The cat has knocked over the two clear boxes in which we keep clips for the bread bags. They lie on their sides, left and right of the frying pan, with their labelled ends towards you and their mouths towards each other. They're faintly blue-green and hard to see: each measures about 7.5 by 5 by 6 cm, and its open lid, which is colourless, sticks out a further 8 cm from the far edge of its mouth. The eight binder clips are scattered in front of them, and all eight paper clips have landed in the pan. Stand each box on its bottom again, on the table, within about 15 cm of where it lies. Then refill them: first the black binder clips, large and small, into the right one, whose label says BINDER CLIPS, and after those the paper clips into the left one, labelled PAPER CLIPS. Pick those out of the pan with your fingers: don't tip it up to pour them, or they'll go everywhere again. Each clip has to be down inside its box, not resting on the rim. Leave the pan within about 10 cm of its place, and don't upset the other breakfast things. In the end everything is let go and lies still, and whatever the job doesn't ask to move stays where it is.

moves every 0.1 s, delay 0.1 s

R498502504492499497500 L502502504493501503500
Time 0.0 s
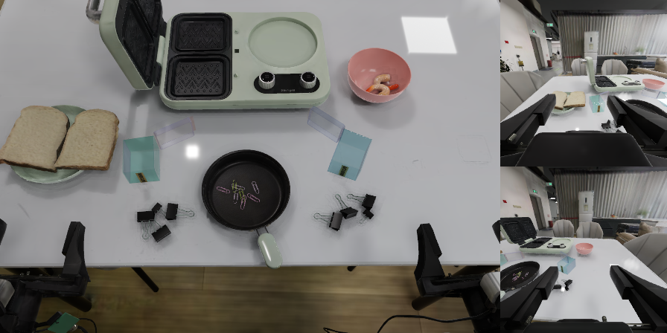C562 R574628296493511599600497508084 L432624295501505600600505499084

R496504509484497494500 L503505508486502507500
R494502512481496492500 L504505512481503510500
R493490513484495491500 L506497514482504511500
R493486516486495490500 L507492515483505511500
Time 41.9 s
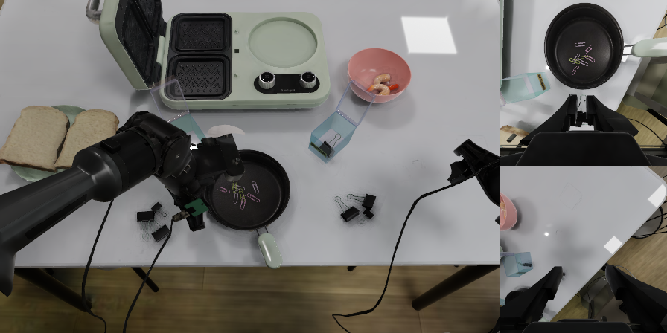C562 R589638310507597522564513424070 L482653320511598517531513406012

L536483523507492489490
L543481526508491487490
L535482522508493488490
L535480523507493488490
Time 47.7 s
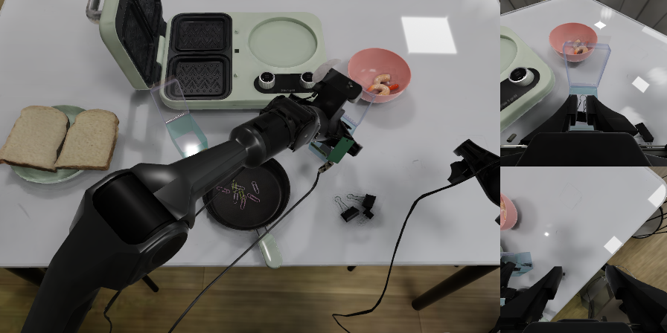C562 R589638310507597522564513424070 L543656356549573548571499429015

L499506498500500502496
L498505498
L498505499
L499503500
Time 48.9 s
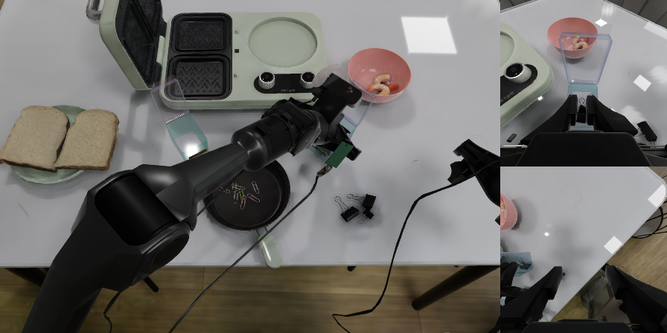C562 R589638310507597522564513424070 L542658356547574548571500429012

L482470493496497501500
L471477488493494502500
L461491484490492504500
L468502488491494504500
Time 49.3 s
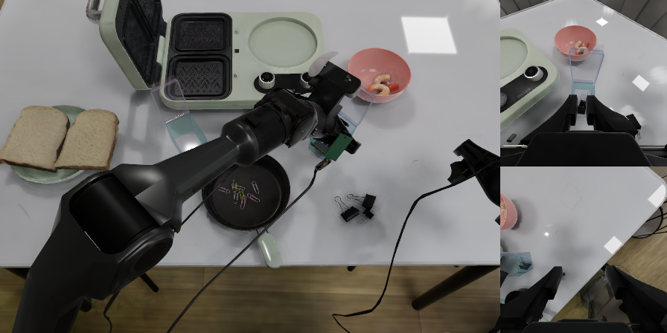C562 R589638310507597522564513424070 L536649352545576546573498432012

L467507487490494505540
L463509485490494506540
L461510483489493506529
L459510482488492506509
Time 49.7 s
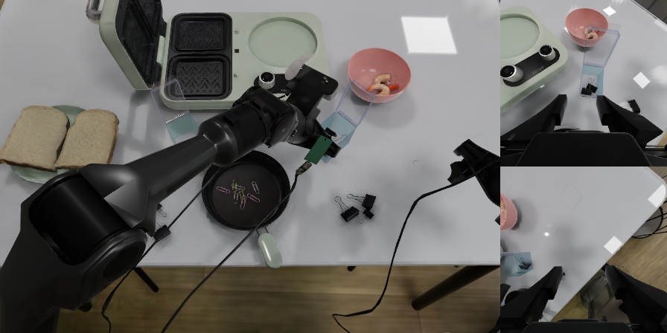C562 R589638310507597522564513424070 L526650348538582542578496437054

L457511481488491506500
L459512480488492506500
L458513479488491506500
L457515478487491506500
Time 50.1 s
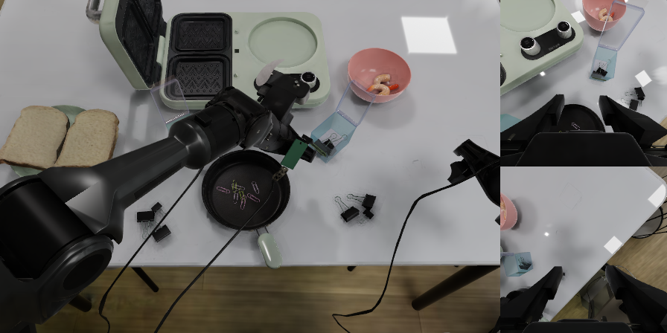C562 R589638310507597522564513424070 L514650343531587538583494444055

L458516479487491506500
L457517478487490507500
L456518477486489507500
L458518476486490507500
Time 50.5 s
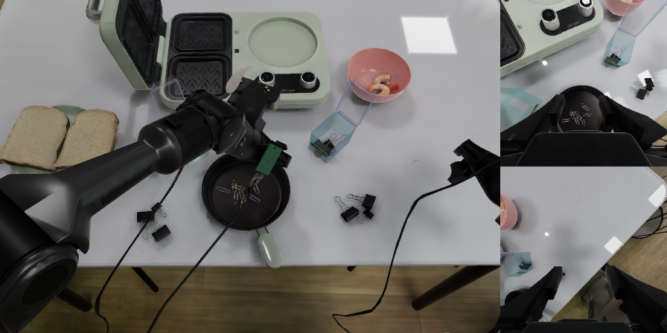C562 R589638310507597522564513424070 L502651337525591533588493454055

L456519476486490507500
L455520475485489507500
L457520475485489507500
L456521473485488507500
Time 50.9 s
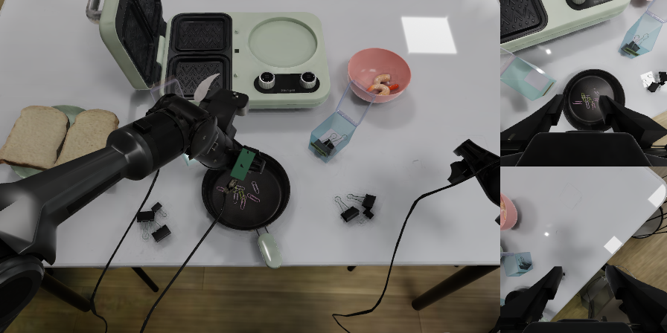C562 R589638310507597522564513424070 L489652333518594528593493464055

L455521471484487507500
L457522472484488507500
L456522471483487507500
L455522470482486507500
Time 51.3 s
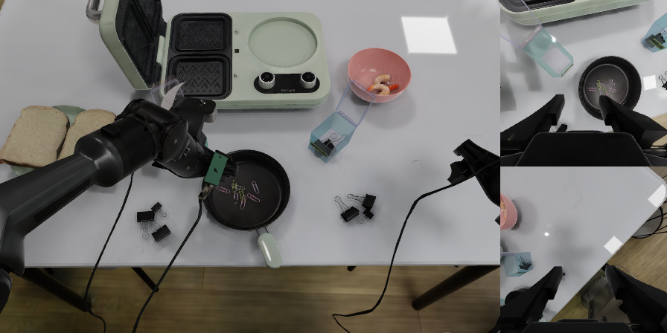C562 R589638310507597522564513424070 L478653328512597523597494477055

L459522470483487507500
L460522469483487506500
L462522469483487506500
L464521470482488506500
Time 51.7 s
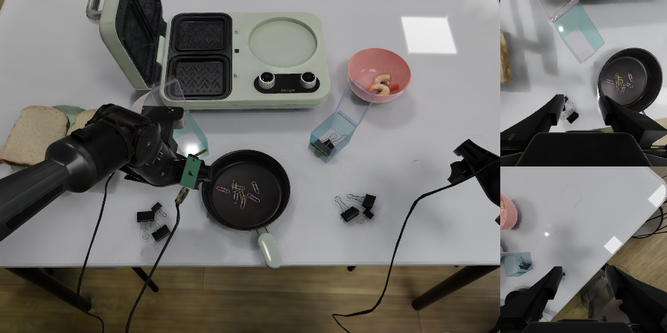C562 R589638310507597522564513424070 L466655323507598518599495491055

L473519473484491505500
L477519474484492505500
L479519474484493504500
L480519474484493504500
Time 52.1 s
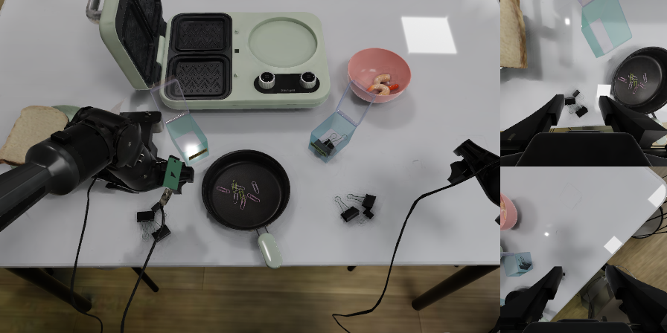C562 R589638310507597522564513424070 L460656321504599514600496500055

L481518474485494504500
L484518474485494504500
L484518474485494504500
L485518474485494504500
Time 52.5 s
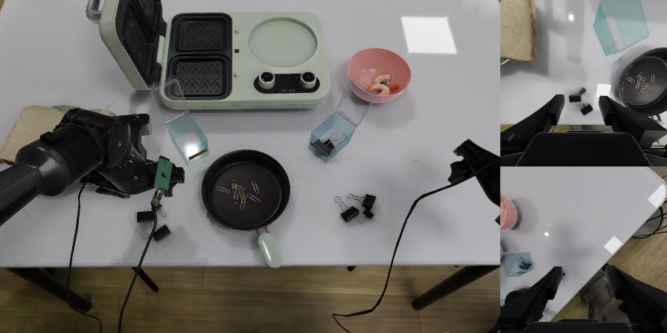C562 R589638310507597522564513424070 L457656320503599512600496505055

L484518474485495504500
L486517475485496503500
L489517476485497503500
L492516476486498503500
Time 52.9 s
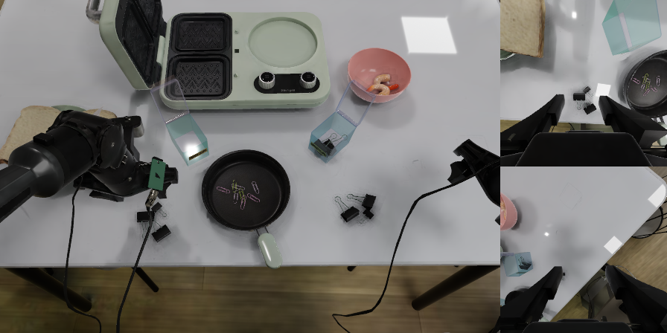C562 R589638310507597522564513424070 L454657319502599510600497509055

L493516477486499503500
L493516477486499503500
L494516477486499503500
L495515480488499503500
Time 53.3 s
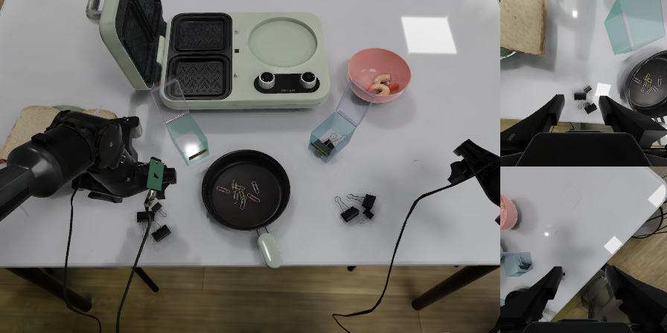C562 R589638310507597522564513424070 L453658317501600507599498510055

L496511485491500502500
L498506492495500501500
L499502496
L499501498
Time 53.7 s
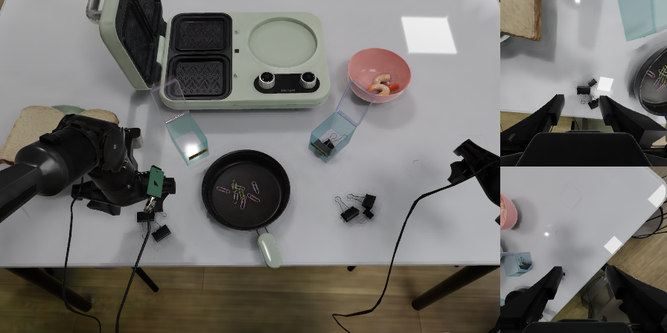C562 R589638310507597522564513424070 L453660314500600500599500510055

hold
hold
hold
L502508499500500500489
L503514498500500500489
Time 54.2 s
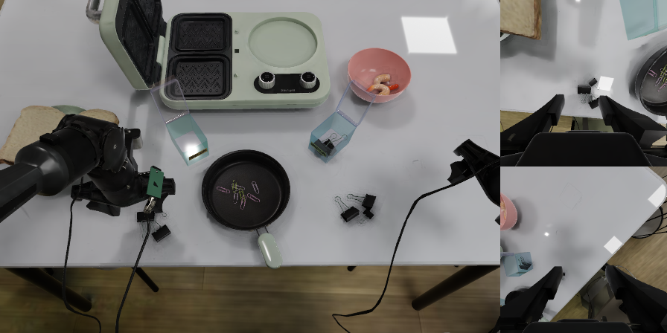C562 R589638310507597522564513424070 L452661313500600499599500510050

L504517499500500500494
L505513503
L505510504
L504509504
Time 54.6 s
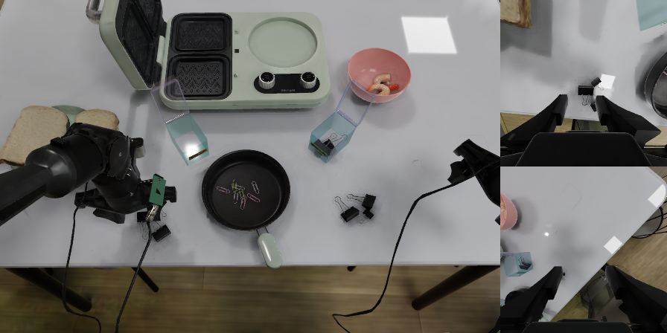C562 R589638310507597522564513424070 L452666312499600496599501510044

L504509503
L504509503
L504509503
L503506503
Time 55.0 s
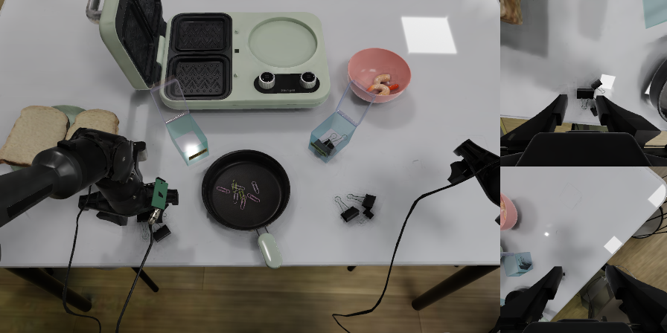C562 R589638310507597522564513424070 L453669312499600496599501510044

L503502503
L503500504
L503500503
L503500503
L503500503
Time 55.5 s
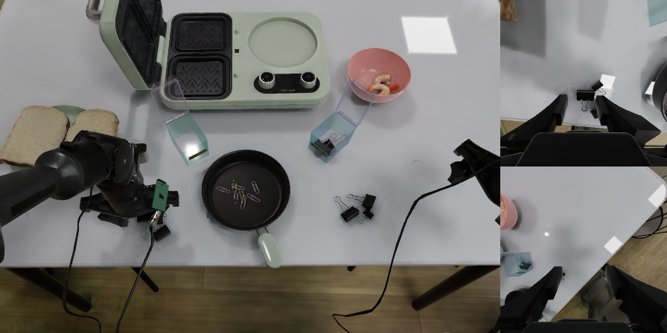C562 R589638310507597522564513424070 L453669312499600497599501510044

L503500503
L502501502
L501502501
L501502500
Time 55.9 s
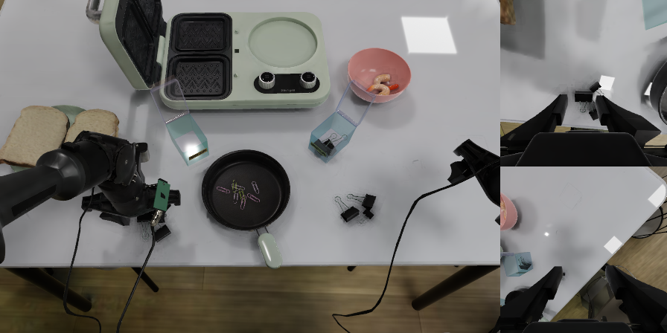C562 R589638310507597522564513424070 L453670313500600498599501511044

L500502500
L500501500500500500474
L500501500500500500474
L499501499500500501488
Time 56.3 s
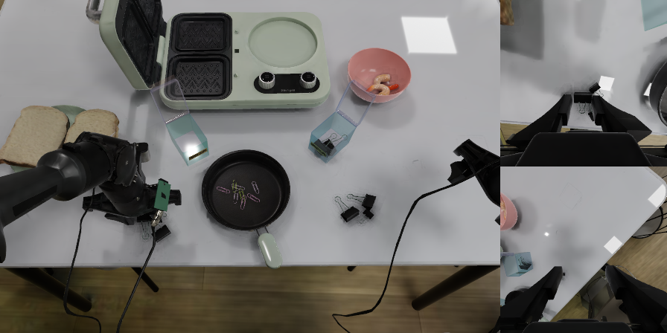C562 R589638310507597522564513424070 L454670313500600499599500511027

L499501499500500501492
L500501499500500500492
L499501500500501500492
hold
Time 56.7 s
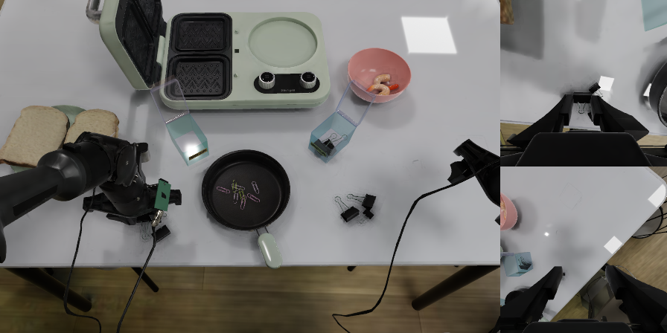C562 R589638310507597522564513424070 L454670313500600499599500511027

hold
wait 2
L500479500501501500490
L500457500503502500490
L512454506506507498490
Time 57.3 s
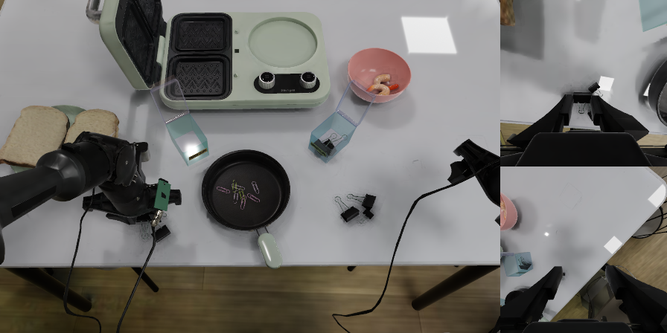C562 R589638310507597522564513424070 L454666312500600499599500511027

L525459513508512497490
L523474513507512498490
L528479515507513498490
L532480517507513498490
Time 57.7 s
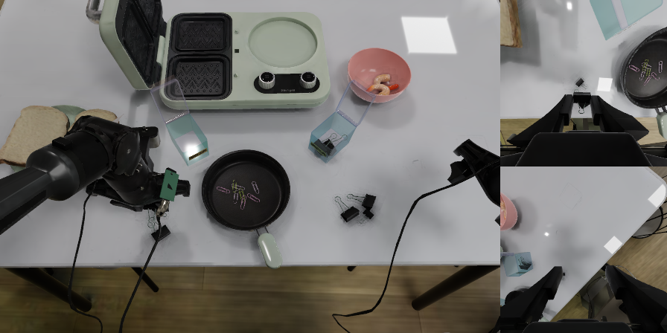C562 R589638310507597522564513424070 L461658315503600506600497498027

L536480519507514498490
L537482520507514498490
L538482521508515498490
L538481521508514497490
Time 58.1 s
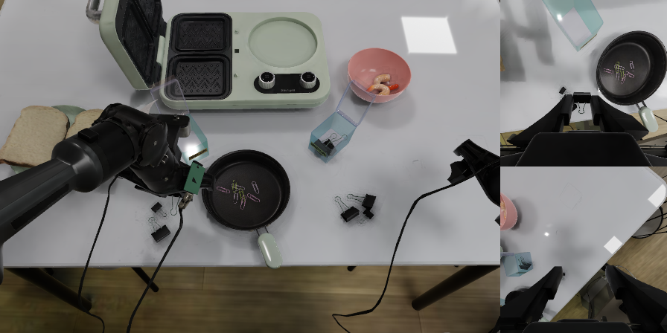C562 R589638310507597522564513424070 L473654320506599510598496482027

L539479522509514497490
L540478522509513496490
L540477522509513496490
L540476522510512496490
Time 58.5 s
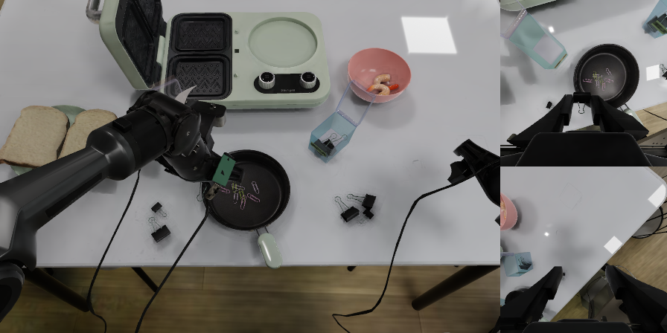C562 R589638310507597522564513424070 L485652326511598515594495467027

L541475522510512495490
L541474522510511495490
L542473523511511495490
L543471523511511494490
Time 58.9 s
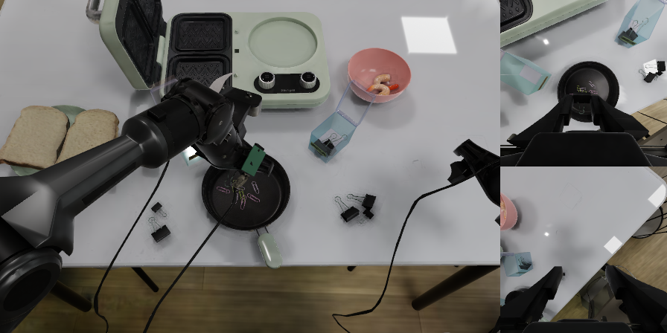C562 R589638310507597522564513424070 L498649331516597519589494455027

L542470523512511494490
L542468523513510493490
L542466523513510492490
L542464522513509492490
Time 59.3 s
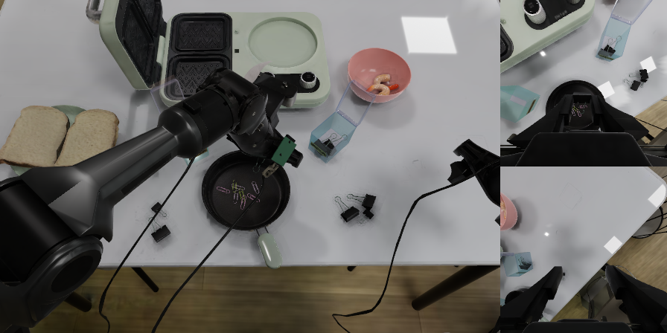C562 R589638310507597522564513424070 L511648337521595524583495445027

L543462523514509492490
L543461523514509491490
L541460522514509491490
L529461517513506492490
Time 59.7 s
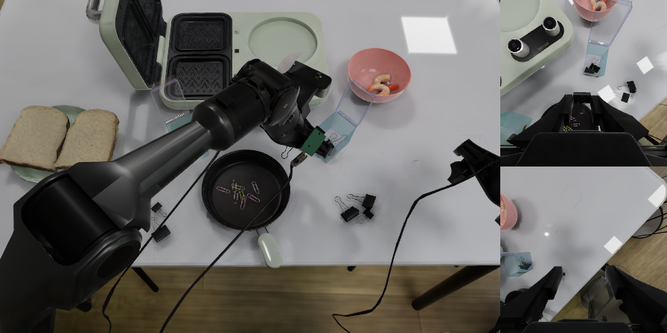C562 R589638310507597522564513424070 L524646343527592528577497437027

L525460515512505491490
L524458515512504491490
L524457515512504490490
L521457513512503491490
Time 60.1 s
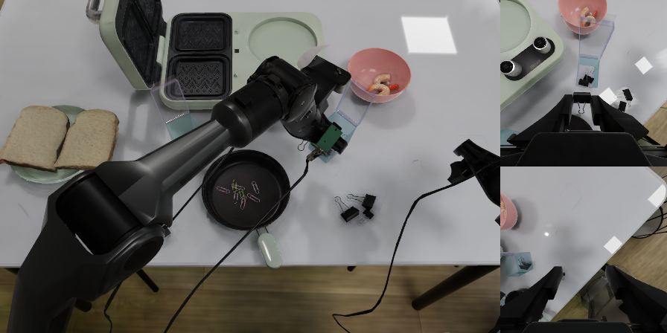C562 R589638310507597522564513424070 L530646346531590531574498433027

L519457512511503491490
L517456511511502491490
L515456511511502491490
L514455511511502491490
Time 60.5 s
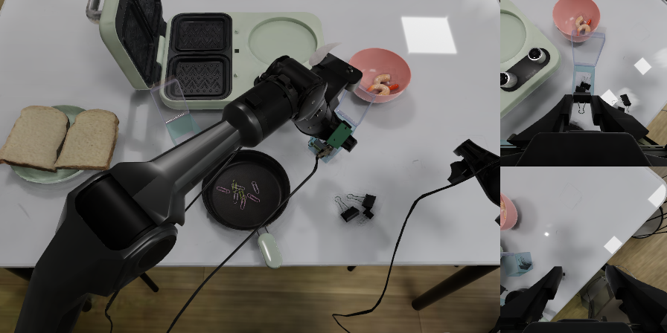C562 R589638310507597522564513424070 L534646347533589532572499431027

L514454511511502491490
L514454511511502491490
L511454509510502491490
L508455508509501492490
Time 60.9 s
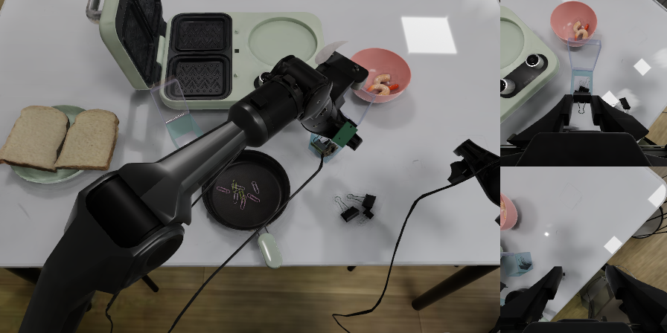C562 R589638310507597522564513424070 L536646349534588533571499430027

L507455507509501492490
L506455507509500492490
L506455507509500492490
L506455507509500492490
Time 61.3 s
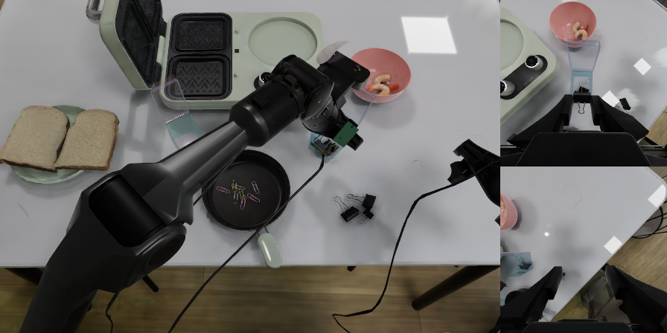C562 R589638310507597522564513424070 L536645349535588534571499429027

L505459506508500492490
L504469504506500494490
L503482504504500496490
L502494503
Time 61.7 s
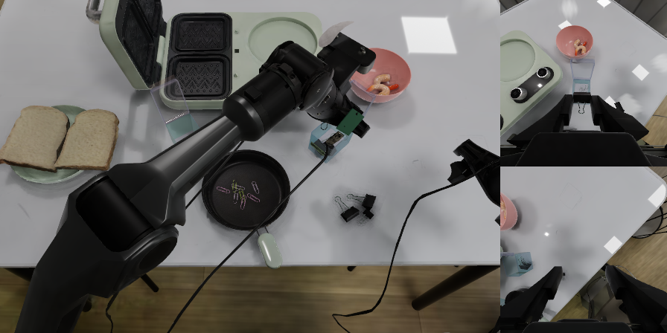C562 R589638310507597522564513424070 L538635350540583539571500429027

L501500502
hold
hold
hold
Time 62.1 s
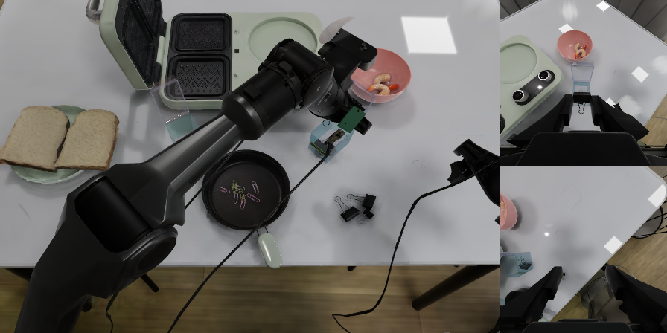C562 R589638310507597522564513424070 L538634350540582540571500429027

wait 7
L504513504
L508524508
L510533511500501501490
L511534512
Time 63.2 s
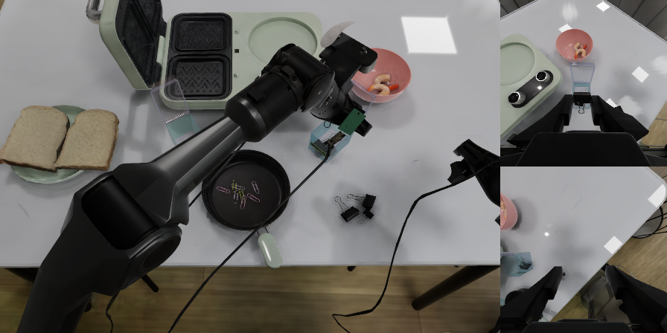C562 R589638310507597522564513424070 L540641352540583539570500429027

L508522509
L506516506
L505512505
L505511504
